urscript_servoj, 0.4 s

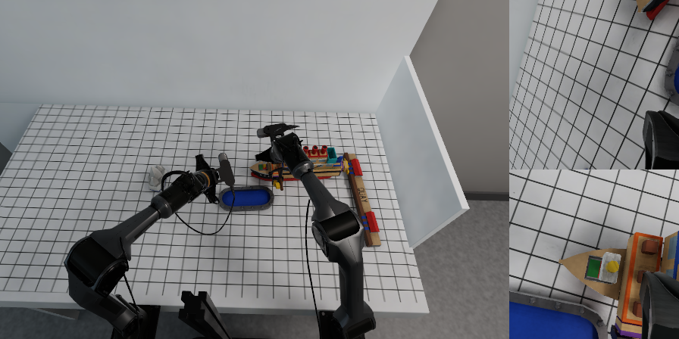R joints 24 119 -111 -7 57 12, 500 -93 148, 49 14 -86, 26 -97 -1, 0. L joints -34 95 -72 26 36 24, 404 97 165, 62 -16 -76, -77 -32 -56, 0. Camera -101 -35 988, 54 0 -84, 3 -100 2
servoj([0.4160, 2.0826, -1.9349, -0.1173, 0.9905, 0.2051]) # right
rq_move(255) # right
servoj([-0.5995, 1.6547, -1.2625, 0.4540, 0.6359, 0.4217]) # left
rq_move(255) # left

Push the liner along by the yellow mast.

servoj([0.4138, 2.1433, -1.9532, -0.1177, 0.9517, 0.2081]) # right
